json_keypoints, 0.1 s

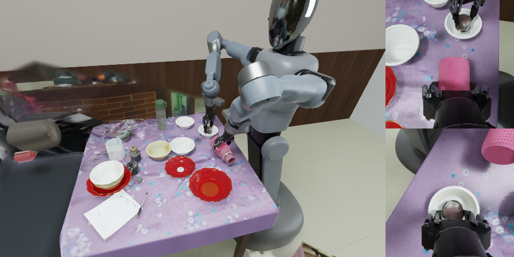R 256 -244 40, 2 0 -100, 83 56 2, 53. L 251 -27 59, 9 -37 -92, -98 -18 -2, 76. Camera 605 775 773, -19 -81 -56, -97 23 0
{"right": {"points": [253.9, -244.0, 160.4, 225.9, -264.2, 39.9, 286.6, -223.7, 41.1]}, "left": {"points": [239.8, 17.6, 170.0, 203.9, -35.6, 57.9, 297.9, -18.1, 60.3]}}

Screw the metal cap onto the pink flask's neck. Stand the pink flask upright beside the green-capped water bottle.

{"right": {"points": [255.9, -242.8, 193.7, 250.5, -251.8, 73.0, 275.0, -230.6, 74.7]}, "left": {"points": [253.8, 22.3, 211.2, 240.5, -31.8, 101.4, 295.1, -28.6, 107.0]}}
